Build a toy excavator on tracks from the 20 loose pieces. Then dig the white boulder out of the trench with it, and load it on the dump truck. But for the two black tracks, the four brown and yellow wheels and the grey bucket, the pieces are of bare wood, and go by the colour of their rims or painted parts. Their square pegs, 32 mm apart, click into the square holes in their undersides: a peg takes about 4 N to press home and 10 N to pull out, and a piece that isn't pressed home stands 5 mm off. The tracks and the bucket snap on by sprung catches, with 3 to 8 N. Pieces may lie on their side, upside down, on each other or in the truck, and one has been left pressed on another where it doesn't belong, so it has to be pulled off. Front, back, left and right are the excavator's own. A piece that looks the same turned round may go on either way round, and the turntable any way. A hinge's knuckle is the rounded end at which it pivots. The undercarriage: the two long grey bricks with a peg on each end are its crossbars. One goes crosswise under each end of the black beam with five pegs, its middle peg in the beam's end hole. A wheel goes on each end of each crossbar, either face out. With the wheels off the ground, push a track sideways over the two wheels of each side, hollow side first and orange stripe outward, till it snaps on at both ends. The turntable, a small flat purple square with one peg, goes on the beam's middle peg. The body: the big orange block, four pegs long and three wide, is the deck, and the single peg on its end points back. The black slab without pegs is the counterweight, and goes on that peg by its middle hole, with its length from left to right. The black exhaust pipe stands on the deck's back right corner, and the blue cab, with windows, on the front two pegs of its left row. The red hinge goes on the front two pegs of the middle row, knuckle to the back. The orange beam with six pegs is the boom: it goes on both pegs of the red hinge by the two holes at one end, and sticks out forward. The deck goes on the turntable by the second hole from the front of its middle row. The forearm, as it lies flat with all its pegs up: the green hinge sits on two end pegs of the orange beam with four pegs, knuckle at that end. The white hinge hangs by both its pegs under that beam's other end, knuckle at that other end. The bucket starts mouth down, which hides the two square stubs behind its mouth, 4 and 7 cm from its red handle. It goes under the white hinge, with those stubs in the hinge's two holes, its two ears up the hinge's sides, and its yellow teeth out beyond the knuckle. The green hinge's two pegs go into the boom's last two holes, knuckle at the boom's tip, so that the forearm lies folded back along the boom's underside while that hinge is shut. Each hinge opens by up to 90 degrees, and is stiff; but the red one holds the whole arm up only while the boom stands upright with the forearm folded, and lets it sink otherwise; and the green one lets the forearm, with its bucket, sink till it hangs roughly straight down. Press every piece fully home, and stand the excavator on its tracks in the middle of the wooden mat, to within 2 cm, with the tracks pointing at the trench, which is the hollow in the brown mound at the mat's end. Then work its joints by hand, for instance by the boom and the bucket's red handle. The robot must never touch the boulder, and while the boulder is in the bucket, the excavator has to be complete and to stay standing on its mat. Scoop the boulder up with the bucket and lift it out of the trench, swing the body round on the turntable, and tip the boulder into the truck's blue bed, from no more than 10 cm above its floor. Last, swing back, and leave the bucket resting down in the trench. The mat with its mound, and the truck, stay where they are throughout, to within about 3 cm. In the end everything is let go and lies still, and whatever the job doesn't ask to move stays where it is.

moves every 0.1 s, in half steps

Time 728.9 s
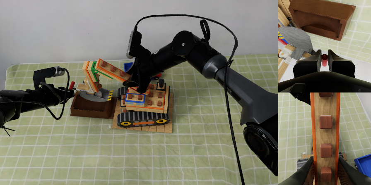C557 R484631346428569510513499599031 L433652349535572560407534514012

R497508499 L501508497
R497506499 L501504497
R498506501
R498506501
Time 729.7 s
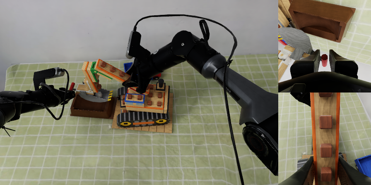C557 R483632346428569509512499599031 L432653349536572559407535513021

L502500499500500500509
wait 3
L499494498
L496490495
L493484490
L491478485
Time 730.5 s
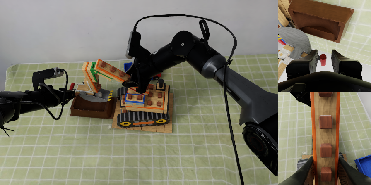C557 R483632346428569509512499599031 L431653348535573559407535512026

L492470477
L492466473
R501502502500504500500 L486462469
R501500502500508500500 L482462466501502502500
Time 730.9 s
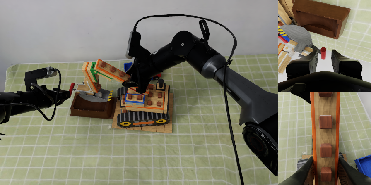C557 R483632346428569509512499599031 L429648345535572560407535512026

R503500505500514500500 L466474474500500513500
R503500507498518501500 L450490483497500526500
R505498511498526501500 L435502497497498537512
R507498514498534501500 L422502512501496546512
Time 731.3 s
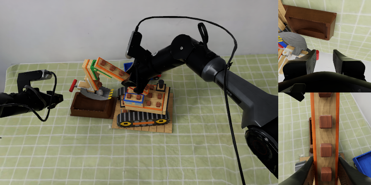C557 R483632347429569517522499598031 L422647342526578557404523512035

R509498515498538501500 L415494526508494549506
R510498517498540501500 L413490532511494552500
R510498517500538500500 L418484538513498551500
R512498516500538500500 L422478541514500549500
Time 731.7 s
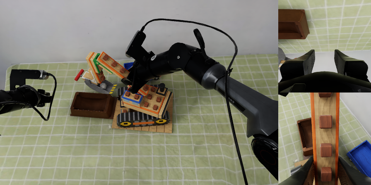C557 R484632350434569530541499591031 L408647346503579561401496510038

R512498516500540500500 L431468546516502548500
R514498516500540500500 L435460550520504548500
R514498516500540500500 L444452555522506547500
R514496516500540500500 L449446557524508546500
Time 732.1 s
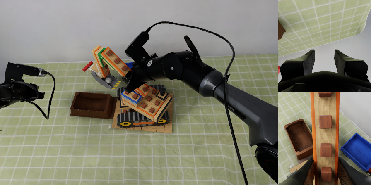C557 R485632352442570543559499581031 L398643352485572568405471511038

R514496516501540502500 L462440560526512545500
R516496515501538502500 L469434561527514545500
R517496517504538503500 L483430563530518541500
R517496517504538503500 L492426563529520539500
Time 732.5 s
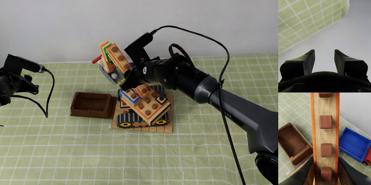C557 R487632353452570553574500567031 L393635360476558578415448512038

R517496517504538503500 L505426564530522537500
R518496516503538501500 L514426564530526537500
R518496514503538501500 L528428564529530535500
R518496516504538500500 L539430564530532532500
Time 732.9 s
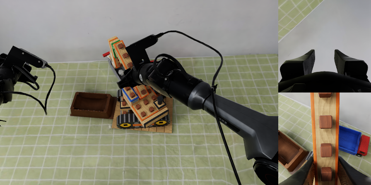C557 R489632354464570561587500550031 L394626370477542588429431514038

R518496516504538498500 L550434560529536529500
R519494518505538497500 L560438558528536527500
R517494517505532497500 L569444554526540523500
R517494517505526497500 L577450552524542524500
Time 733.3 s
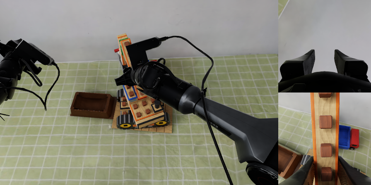C557 R491632355477571567595500532031 L402619378490528595443420517038

R514494516505520497500 L586458548523544520500
R511494515505516497500 L594466545520546519500
R508494512507510497500 L596474541518546516500
R508494512507504497500 L598482536516546515500
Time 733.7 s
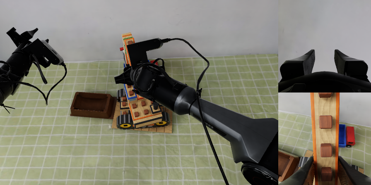C557 R492632355482571568597501524031 L415616386510519598456413522038

R505494511507502497500 L575486524511534510500
R503494512507500497500 L576496520509534509500
R505494511507500497500 L581502522508536507500
R503494512505500497500 L573502519507532506500
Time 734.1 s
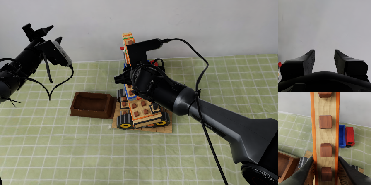C557 R492632355483570569597500524031 L424617389525517595464410525038

R504494509 L577508519507532506500
R504494509 L582516519505534506500
R503496507 L579518518504534505500
R501496506 L579526518504532503500
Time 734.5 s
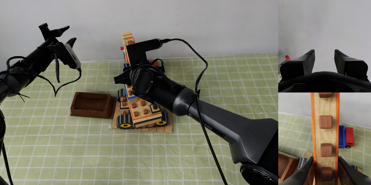C557 R492632355483570570597500523031 L436622393541517589473408530038

R500496504 L580532520504532503500
R502496504 L582536524502532504500
R502496504 L560522514503524501500
R502496504 L560526510503522501500
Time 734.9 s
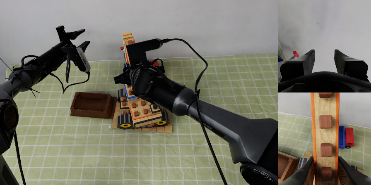C557 R492632355483570570597500524031 L446630396553518583479408534038

R502496504 L564532510502522499500
R502496504 L575540514501526502500
R501496502 L557528509501520502500
L557528504503520501500
